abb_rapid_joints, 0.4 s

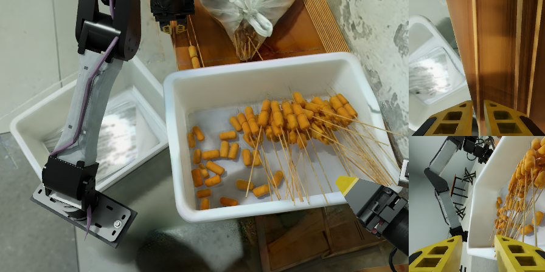R joints 13 52 15 18 -57 52, 208 -119 188, 32 93 -17, 31 -27 -91, 32. L joints 7 148 131 -76 -2 -26, 482 371 18, -4 2 -100, 55 -84 -4, 11. Camera -78 -16 802, 38 21 -90, 47 -88 0
T_ROB_R: MoveAbsJ [13.2,52.1,15.4,18.4,-56.6,52.2], vmax, fine, tool0;
T_ROB_R: g_MoveTo 31.9;
T_ROB_L: MoveAbsJ [6.9,147.9,131.3,-75.6,-1.5,-26.4], vmax, fine, tool0;
T_ROB_L: g_MoveTo 11.0;

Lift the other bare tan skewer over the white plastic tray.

T_ROB_R: g_MoveTo 32.1;
T_ROB_L: MoveAbsJ [7.0,147.9,130.7,-75.0,-1.5,-26.4], vmax, fine, tool0;
T_ROB_L: g_MoveTo 11.3;
